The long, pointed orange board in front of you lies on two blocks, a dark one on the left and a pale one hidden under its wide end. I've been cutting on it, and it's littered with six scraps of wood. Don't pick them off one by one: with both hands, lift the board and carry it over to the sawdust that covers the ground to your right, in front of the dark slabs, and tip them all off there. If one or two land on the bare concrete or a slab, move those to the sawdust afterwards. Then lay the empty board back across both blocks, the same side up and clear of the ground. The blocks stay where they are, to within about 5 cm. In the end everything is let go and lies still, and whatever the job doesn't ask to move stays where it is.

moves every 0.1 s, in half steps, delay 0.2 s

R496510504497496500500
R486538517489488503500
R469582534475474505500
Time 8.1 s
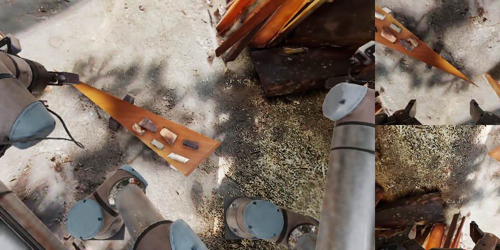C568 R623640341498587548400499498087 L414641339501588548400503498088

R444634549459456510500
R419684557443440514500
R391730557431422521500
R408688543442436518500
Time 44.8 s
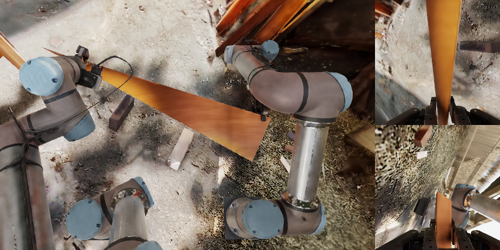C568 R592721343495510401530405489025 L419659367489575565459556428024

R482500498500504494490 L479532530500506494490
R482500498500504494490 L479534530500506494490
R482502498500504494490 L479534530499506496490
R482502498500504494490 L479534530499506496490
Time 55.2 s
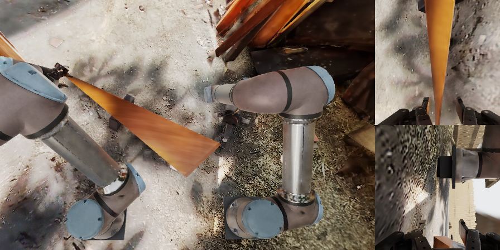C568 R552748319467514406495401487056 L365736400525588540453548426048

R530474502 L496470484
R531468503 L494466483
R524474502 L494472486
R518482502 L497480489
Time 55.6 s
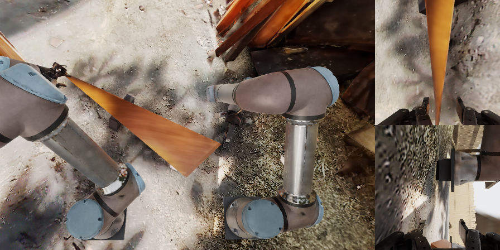C568 R556746319467514406495401487056 L364733399525588540453548426048

R510488501 L499488493
R506494503 L501494496
R503496503 L503498497
R501498501 L504498499
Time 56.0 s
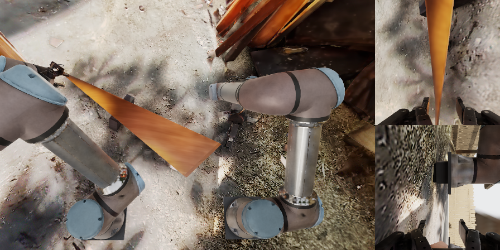C568 R557744319467514406495401487056 L363731398525588540453548426048

hold
hold
hold
hold
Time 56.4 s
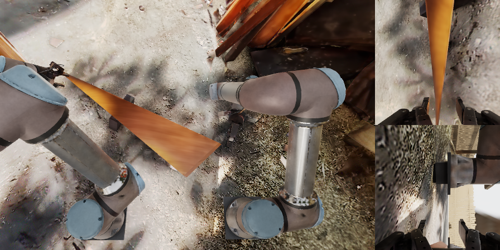C568 R558743319467514406495401487056 L363731397526588541453548426048

hold
hold
hold
hold
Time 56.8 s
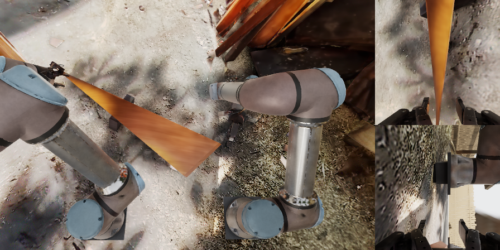C568 R558743319467514406495401487056 L364731397526588541453548426048

hold
hold
hold
hold
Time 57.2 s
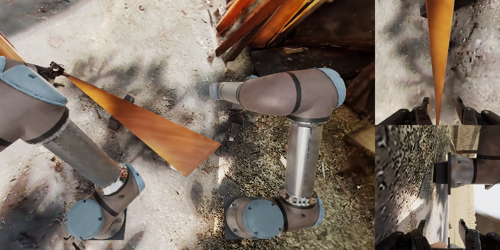C568 R558743319467514406495401487056 L364731397526588541453548426048

hold
hold
hold
hold
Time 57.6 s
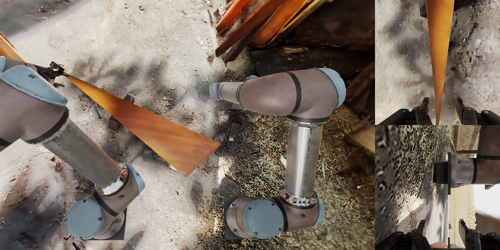C568 R558743319467514406495401487056 L364731397526588541453548426048

done
